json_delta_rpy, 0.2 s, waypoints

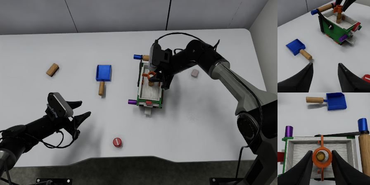R 385 -46 146, 9 59 -80, 99 -13 1, 30. L 256 192 150, 55 -64 -53, -76 -65 1, 43. Camera 9 2 853, 40 0 -92, -1 -100 -1

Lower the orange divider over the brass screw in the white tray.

{"right": {"position": {"x": -2.0, "y": 2.3, "z": -0.1}, "rotation": {"roll": -6.3, "pitch": 1.4, "yaw": -0.4}, "grip": 0.00}, "left": {"position": {"x": 0.0, "y": 0.0, "z": 0.1}, "rotation": {"roll": 0.0, "pitch": -0.1, "yaw": 0.0}}}
